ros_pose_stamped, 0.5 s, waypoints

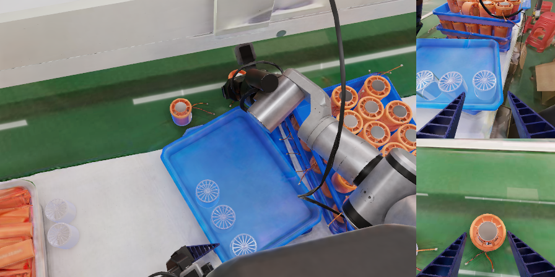R 618 -157 55, 69 9 -72, 11 -99 -1, 68. L 171 -10 150, 34 -82 -45, -93 -38 0, 69. Camera 144 31 885, 37 -8 -93, -21 -98 0
right_pose: {position: {x: 0.6176, y: -0.1569, z: 0.0547}, orientation: {x: -0.925, y: -0.052, z: -0.375, w: 0.025}}
right_gripper: {position: 0.0677}
left_pose: {position: {x: 0.1712, y: -0.0104, z: 0.1503}, orientation: {x: 0.708, y: -0.476, z: 0.434, w: 0.290}}
left_gripper: {position: 0.0693}

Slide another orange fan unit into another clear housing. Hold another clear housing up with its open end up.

right_pose: {position: {x: 0.6147, y: -0.1576, z: 0.0593}, orientation: {x: -0.925, y: -0.052, z: -0.375, w: 0.024}}
right_gripper: {position: 0.0683}
left_pose: {position: {x: 0.1701, y: -0.0085, z: 0.1468}, orientation: {x: 0.712, y: -0.475, z: 0.430, w: 0.289}}
left_gripper: {position: 0.0685}
